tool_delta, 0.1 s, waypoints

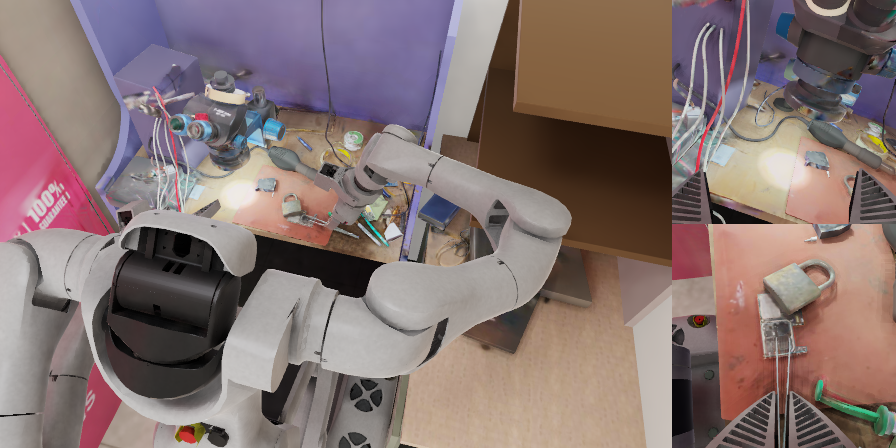R -12 967 716, -31 93 22, 42 -7 91, 8. L -327 847 670, 21 41 89, 95 -30 -9, 119. Camera 993, 0 80 59, 100 0 0

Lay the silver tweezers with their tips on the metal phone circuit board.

R497499504498500500492 L500500500500500500499
